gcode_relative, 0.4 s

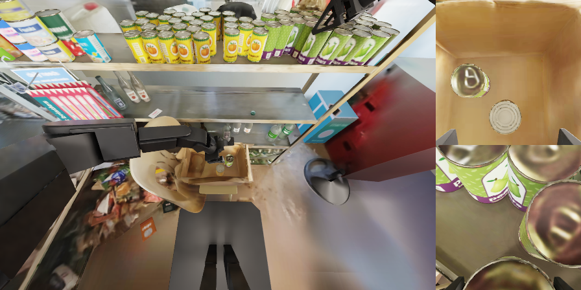R 734 -300 97, 46 35 -82, 59 -81 -1, 53. L 458 2 -276, 1 -54 -84, -100 -3 1, 61. Base. Camera 217 25 246, 49 0 -87, 1 -100 1

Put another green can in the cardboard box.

T1 G91 G1 X-0.8 Y2.1 Z8.7 A-0.1 B0.3 C-3.2 S12.1
T2 G91 G1 X0.0 Y0.0 Z0.0 A0.0 B0.0 C0.0 S61.9
